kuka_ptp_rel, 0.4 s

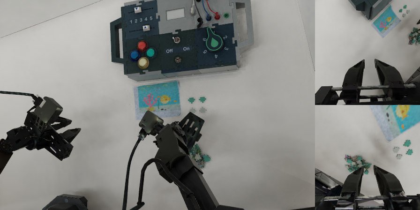R joints 44 25 26 2 45 -17, 240 -45 42, -11 -3 -99, 86 -51 -8, 28. L joints 4 -11 51 -23 37 57, 282 266 137, 24 -22 -94, -61 -79 3, 30. Camera 292 -200 859, 7 29 -95, 2 -96 -29

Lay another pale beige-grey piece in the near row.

R: PTP_REL {A1 2.06, A2 -0.41, A3 1.61, A4 1.06, A5 -0.76, A6 -4.68}
R: GRIP(26.6)
